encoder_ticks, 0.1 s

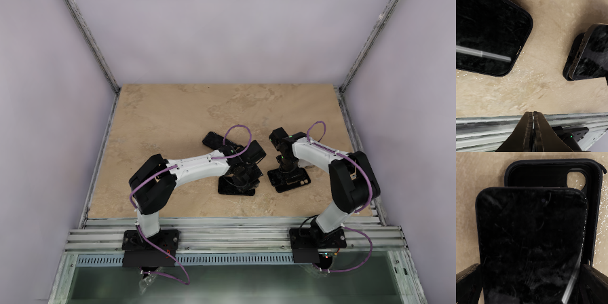R joints 25 94 56 -55 12 100, 250 -229 44, 4 -22 -98, -97 -26 1, 71. L joints -59 106 77 -39 15 -87, 181 -80 91, -4 -45 -89, 44 -81 39, 0. Camera -172 34 970, 49 -1 -87, -1 -100 1
2329,3119,2688,1428,2187,3181,71,1372,3253,2922,1604,2223,1054,0

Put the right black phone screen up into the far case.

2326,3119,2685,1430,2195,3184,61,1372,3253,2922,1604,2223,1054,0
